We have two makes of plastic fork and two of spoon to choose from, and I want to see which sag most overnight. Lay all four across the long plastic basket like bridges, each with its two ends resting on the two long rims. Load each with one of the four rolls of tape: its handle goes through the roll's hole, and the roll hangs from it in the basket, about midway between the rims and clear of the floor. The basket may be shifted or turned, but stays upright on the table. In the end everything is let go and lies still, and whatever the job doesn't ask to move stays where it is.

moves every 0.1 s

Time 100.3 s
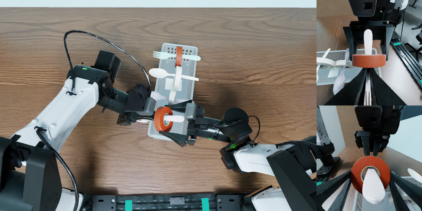C570 R502658298403506522522500598074 L498658299581555481478499403009

R497502503
hold
hold
hold
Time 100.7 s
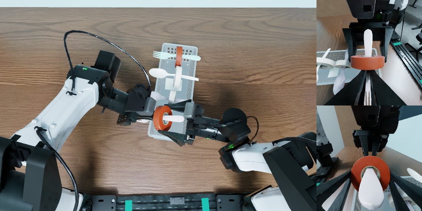C570 R502658298403506523524501597074 L498658299581555481478499403009

hold
hold
hold
hold
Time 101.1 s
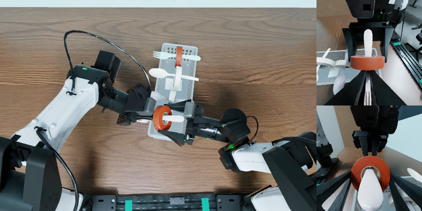C570 R501658298403506524524502597074 L498658299581555481478499403009

R500501499500500500519
R500501499500500500519
R500501499499500499515
R501502499
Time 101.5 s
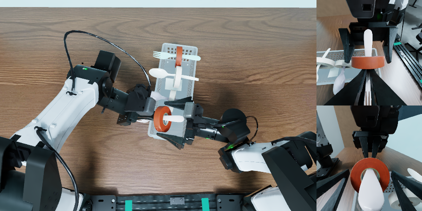C570 R501658298403505524524502597091 L498658299581555481478499403009

hold
R500498499
R507498498
R514497496
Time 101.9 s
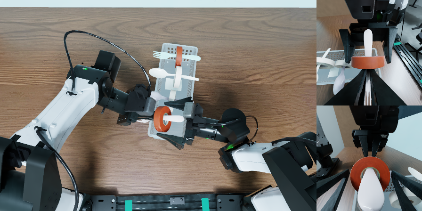C570 R502658298403506524524503597091 L498658299581555481478499403009

R527498492
R538500488
R544499490500501500500 L501491501
R544495492501504500500 L501484501
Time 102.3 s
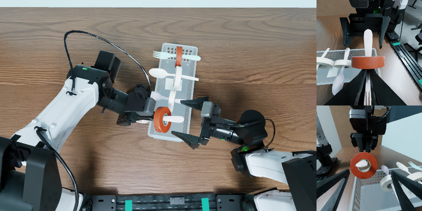C570 R514657299405506531531503595091 L498658298581555480478497403009

R546492499501509500500 L502475503502500503491
R547489505501513500500 L505468507506500506491
R548488510501517500500 L510485508509498520491
R549488511501518500500 L513505508510496532491
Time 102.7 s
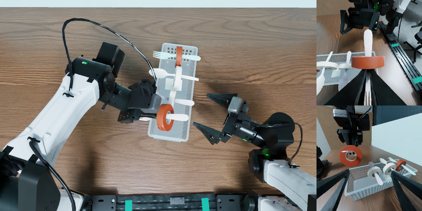C570 R531652304413505549549503587091 L501651297575563480476497403009

R542491510501516500500 L511522508509493541491
R536494508500514500500 L507528514510490544491
R521498504500508500500 L501522518509489534491
R512498501500503499500 L495518519507490524491
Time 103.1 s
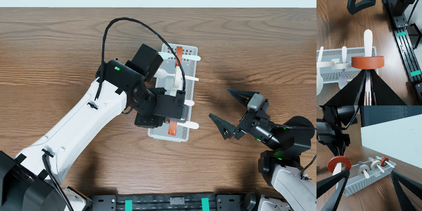C570 R541649307422505562562503578091 L506656296549586487480497402009

R505500499 L491513517504492515491
R503498499 L494508514503495509491
R502496499503499499500 L498505511503498506491
R502497499 L500504510502499504491
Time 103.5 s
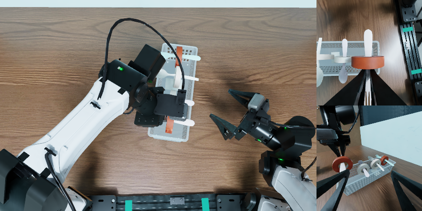C570 R542650307422506562563505578091 L504658298543590491485498401009

R502497500 L500504509502499504491
R501497499 L500503506502499503491
R501497500 L500502504
R500498500 L501500503
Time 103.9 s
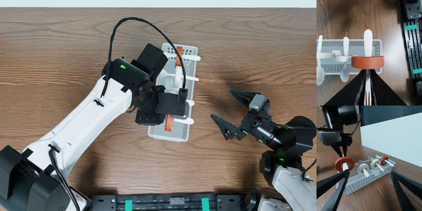C570 R542650307422506562562503578091 L504659300540591493486498401009

R500498500 L501500502
hold
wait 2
L502504499
L503508499
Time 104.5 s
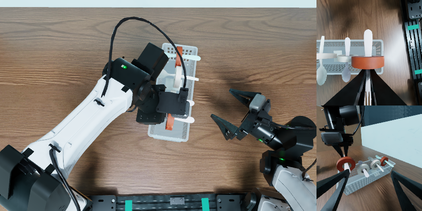C570 R542649307421505562562503579091 L505659301541591494485500401009

L501518496499501500491
L498528492497501501491
L496535490495500502491
L495537490495500502491
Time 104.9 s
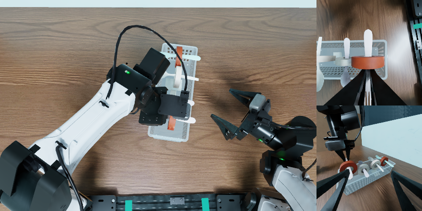C570 R542649307421505562562503579091 L506665301542591496485502401009

L497531492496500502491
L498525493496500502491
L498517494496500501491
L496512493496500501491
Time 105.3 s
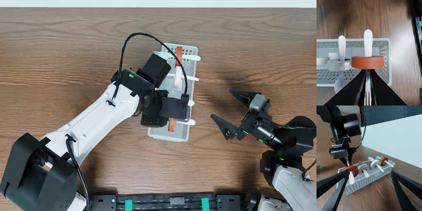C570 R542649307421505562562502579091 L507670302542591495485502401009

L495509492497500501491
L495509493497500501491
L495509492497500501491
L496508493497500501491
L497506494
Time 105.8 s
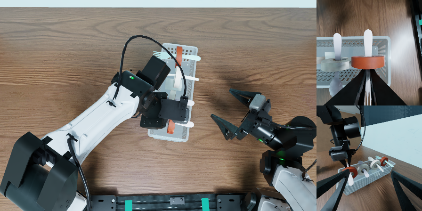C570 R542649307421505562562502579091 L506672301541591494485500401009

L498502497
L499501498
hold
hold
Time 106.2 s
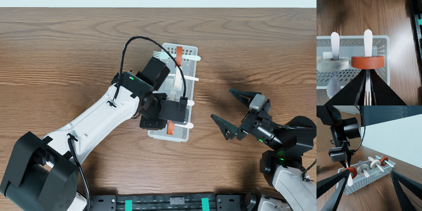C570 R542649307421505562562502579091 L506672300541591493485499401009

L500500499500500500533
L500500499500500500533
L499500500500500500522
hold
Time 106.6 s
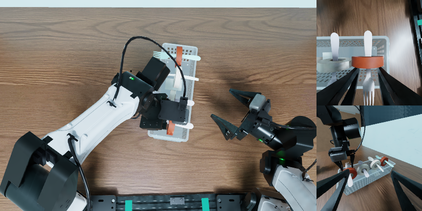C570 R542649307421505562562502579092 L506672300541591492485499401041

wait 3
L498493500
L497486501
L495475501
L496464506
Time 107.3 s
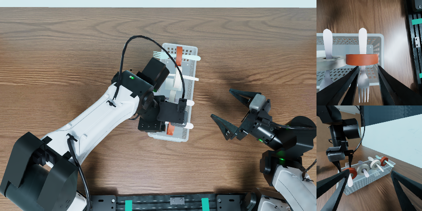C570 R542649307421505562562503579092 L504672297538592488485494401041

L489463516506497498500
L480468522507494499500
L460474530508487503500
L444478537508483507500
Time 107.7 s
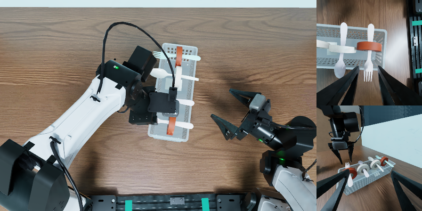C570 R542649307421505562562503579092 L495665303538592493495495400041

L432478543510479509500
L428478546510478511500
L431478542510480511500
L435479539509481511500
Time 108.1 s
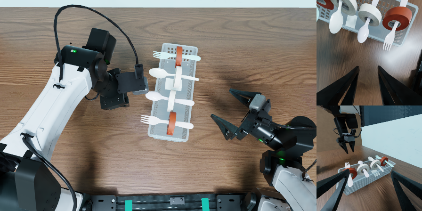C570 R542649307421505562562503579092 L473660315530595507521501402041

L453485528507487510500
L468489519505492508500
L483494511503496506500
L489495508502498504500
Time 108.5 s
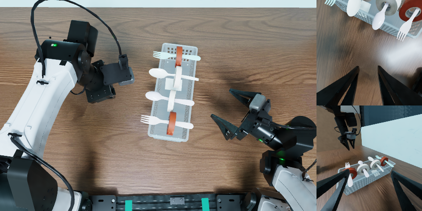C570 R542649307421505562562503579092 L464658320523596513530506405041

L492495507501499503500
L493495507
L494495507
L494496507
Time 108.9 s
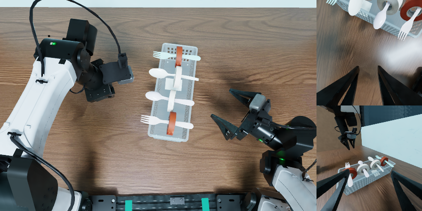C570 R542649307421505562562503579092 L464658320523596513530506405041

L495497505
L496499503
L498499501
hold
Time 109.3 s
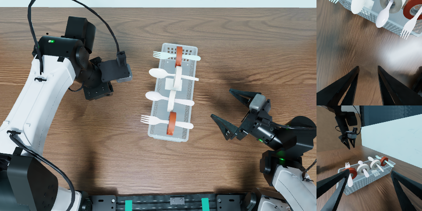C570 R542649307422505562562502579092 L463657321521597514531507405041

hold
hold
hold
hold
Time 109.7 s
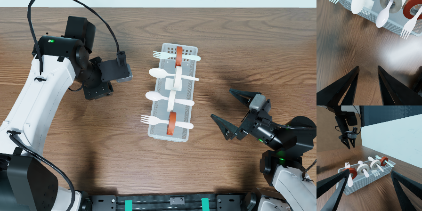C570 R542649307422505562562502579092 L463657321521597514530507405041

hold
hold
hold
hold
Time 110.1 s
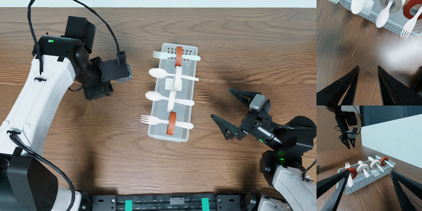C570 R542649307422505562562503579092 L463657321521597514530507405041

hold
hold
hold
hold
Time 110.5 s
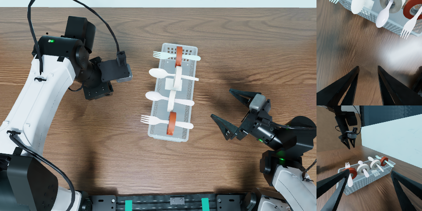C570 R542649307422505562562502579092 L463657321521597514530507405041

done
